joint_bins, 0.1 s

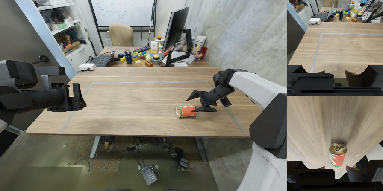R joints -13 126 110 -71 -23 71, 435 -241 95, 13 37 -92, -98 -9 -18, 74. L joints 17 75 73 -41 13 10, 339 325 214, 75 0 -66, 1 -100 1, 72. Camera 85 24 544, 69 2 -72, 1 -100 -1

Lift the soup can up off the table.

128 132 128 128 129 128 254 128 128 128 128 128 128 250
